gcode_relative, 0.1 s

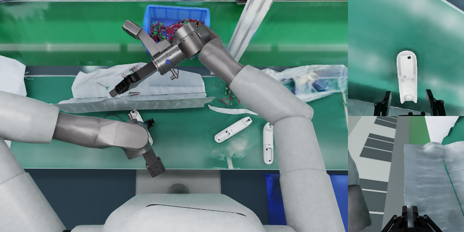R 349 186 234, -55 82 -12, 23 2 -97, 9. L 288 140 46, 25 12 -96, -46 89 -1, 63. Camera 152 13 854, 21 1 -98, 1 -100 -1

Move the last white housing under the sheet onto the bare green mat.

T1 G91 G1 X0.0 Y0.0 Z0.0 A0.0 B0.0 C0.0 S0.0
T2 G91 G1 X-0.3 Y-0.3 Z-2.5 A0.0 B0.0 C0.0 S63.7
